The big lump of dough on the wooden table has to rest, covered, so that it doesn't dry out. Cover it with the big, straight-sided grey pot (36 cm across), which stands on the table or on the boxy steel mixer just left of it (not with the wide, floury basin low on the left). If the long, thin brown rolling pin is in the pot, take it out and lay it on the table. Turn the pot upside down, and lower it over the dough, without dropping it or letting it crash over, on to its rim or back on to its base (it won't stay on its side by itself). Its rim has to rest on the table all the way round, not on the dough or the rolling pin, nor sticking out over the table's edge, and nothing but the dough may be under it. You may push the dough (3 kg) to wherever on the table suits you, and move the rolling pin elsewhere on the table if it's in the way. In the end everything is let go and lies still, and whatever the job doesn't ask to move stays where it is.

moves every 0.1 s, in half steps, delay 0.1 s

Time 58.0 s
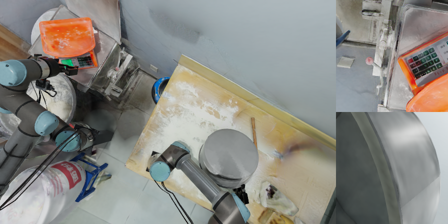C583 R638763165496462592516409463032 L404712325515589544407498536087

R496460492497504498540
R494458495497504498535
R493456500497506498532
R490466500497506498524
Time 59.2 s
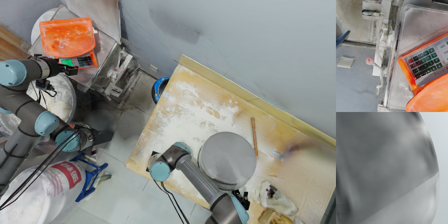C583 R635760164500471596509405471088 L404712325515589544407498536087

R489532492479504494500
R492526494484504495500
R492528491484504495500
R494530491484502495500
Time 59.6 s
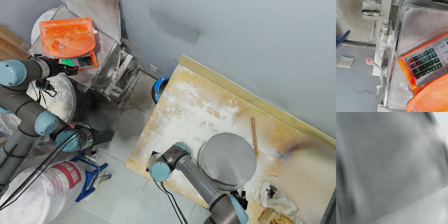C583 R634764163501478598506403478088 L404712325515589544407498536087

R496530489486502495500
R496530489486502495500
R496530489488502496500
R497528490490502497500
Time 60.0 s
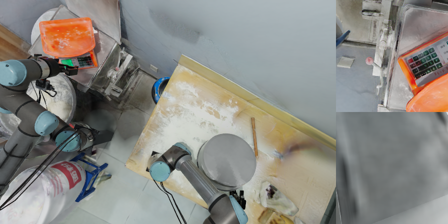C583 R634768162502484599504401484088 L404712325515589544407498536087

R496526492490502497500
R498518493493500500500
R498516493493500500500
R499514494493500500500
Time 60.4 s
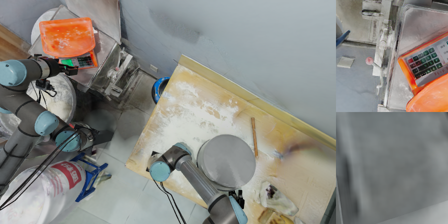C583 R633771161502488599503401488088 L404712325515589544407498536087

R498514496493500500500
R498514496494500498500
R498514496494500498500
R498512496
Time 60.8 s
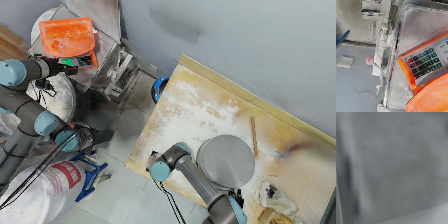C583 R634774161502491600502400491088 L404712325515589544407498536087

R498510496496500499500
R498506496
R498506496
R498506496497500500500
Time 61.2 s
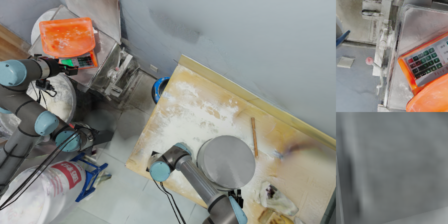C583 R634775160502493600502400493088 L404712325515589544407498536087

R500506497
R500506497
R500506497497500500500
R498506496
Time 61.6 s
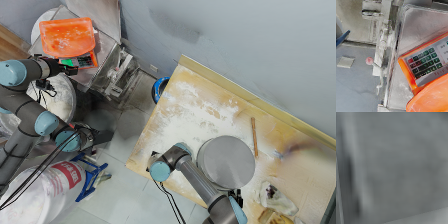C583 R634776160502494600502400494088 L404712325515589544407498536087

R498506496
R498506496
R498506496498500499500
R498506496
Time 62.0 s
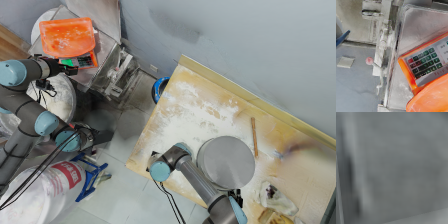C583 R634777160502495600502400495088 L404712325515589544407498536087

R500506497
R500506497
R500504497497500500500
R500502497
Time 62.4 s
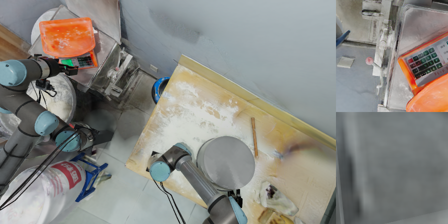C583 R634778159502496600501400496088 L404712325515589544407498536087

hold
hold
hold
hold
